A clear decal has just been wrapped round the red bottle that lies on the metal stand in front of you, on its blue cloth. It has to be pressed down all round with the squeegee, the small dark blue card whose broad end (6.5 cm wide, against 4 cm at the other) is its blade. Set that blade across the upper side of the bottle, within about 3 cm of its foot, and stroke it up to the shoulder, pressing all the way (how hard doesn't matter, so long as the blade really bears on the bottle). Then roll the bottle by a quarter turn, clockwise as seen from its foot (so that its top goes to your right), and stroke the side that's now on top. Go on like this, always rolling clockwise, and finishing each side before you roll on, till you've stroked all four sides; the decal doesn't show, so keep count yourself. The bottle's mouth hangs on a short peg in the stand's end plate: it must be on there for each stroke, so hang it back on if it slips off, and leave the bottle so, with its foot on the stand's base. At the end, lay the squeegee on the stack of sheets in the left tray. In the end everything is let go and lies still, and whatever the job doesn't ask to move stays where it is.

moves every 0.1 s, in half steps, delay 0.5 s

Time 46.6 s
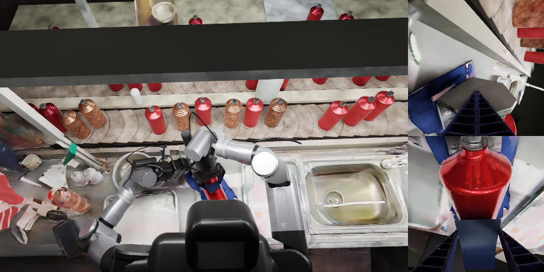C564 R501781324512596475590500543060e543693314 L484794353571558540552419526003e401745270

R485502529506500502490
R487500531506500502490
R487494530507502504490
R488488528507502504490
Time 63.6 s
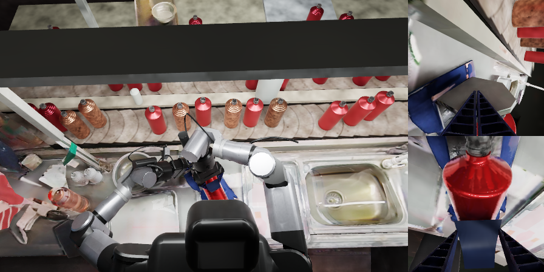C564 R502781325515596477587498549060e541693314 L483794353571558540552419526004e396737274

R486502525
R486500527505500504490
R488496528505500504490
R488492528505500504490
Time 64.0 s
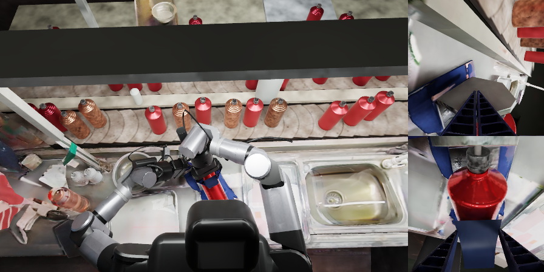C564 R499779330514597480588498548060e537693313 L483794353571558540552419526004e396737274

R488492526
R491484516
R495478509
R501470502
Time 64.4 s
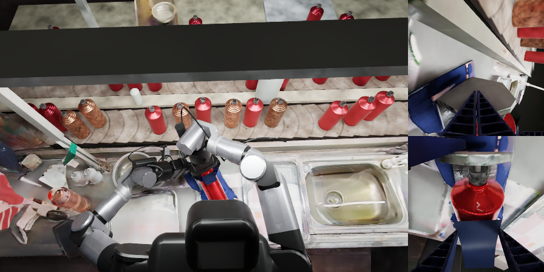C564 R497779333513597481587498549060e534694313 L483794353571558540552419526004e396737274

R507466496
R506476495
R501494498
R498506499
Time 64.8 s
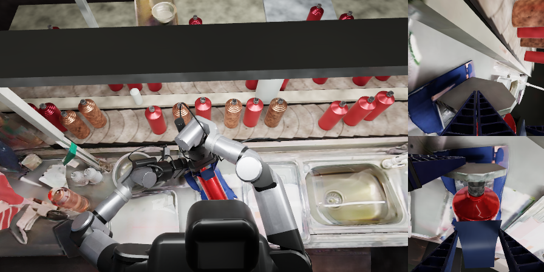C564 R496776337512598482588498548060e532693312 L484794353571558540552419526004e396737274

R498508501
R500500500
R500500500
hold
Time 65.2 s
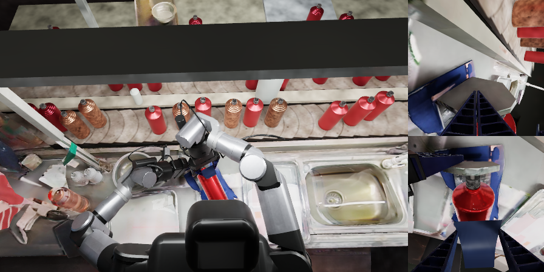C564 R497772337512598483588498548060e534690312 L484794353571558540552419526004e396737274

hold
hold
hold
hold
